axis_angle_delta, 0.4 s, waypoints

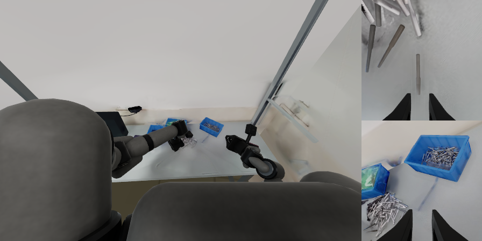R 437 -183 178, 87 19 -46, -7 -87 -49, 16. L 463 93 31, -1 1 -100, -87 -49 0, 15. Base. Camera 65 59 686, 70 0 -71, 0 -100 0

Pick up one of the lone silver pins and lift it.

right position: 0.0 0.0 0.0; rotation: -0.01 -0.20 0.98 0.4; gripper: 1.7
left position: 0.2 0.0 0.0; gripper: 1.7
base: 0.0 0.0 0.0
